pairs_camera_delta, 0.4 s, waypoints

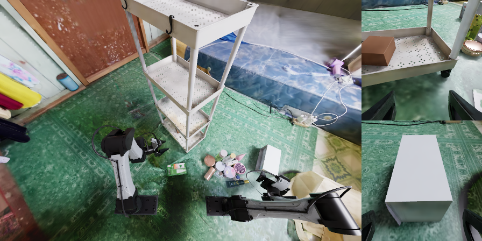R 566 353 725, 47 -42 77, 86 43 -29, 98. L -109 179 831, 87 -17 46, 41 75 -52, 59. Camera 927, -1 -53 -85

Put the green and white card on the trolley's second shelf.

R: position x=+0 y=+0 z=+0 | L: position x=-12 y=+150 z=-51 rotation rx=-1.3 ry=-9.7 rz=+25.5 grip=-1
